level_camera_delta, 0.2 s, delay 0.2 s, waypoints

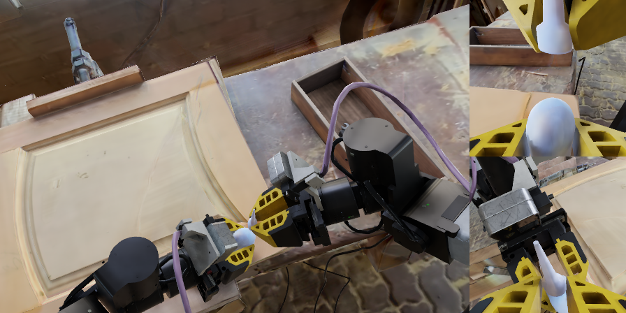R 6 494 160, -95 27 -17, -10 26 96, 17. L -20 556 151, 84 27 47, 49 -1 -87, 28. Camera 703, -5 88 47, 100 6 0

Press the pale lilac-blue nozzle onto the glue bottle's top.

R501501500500500500483 L500517500500499500472
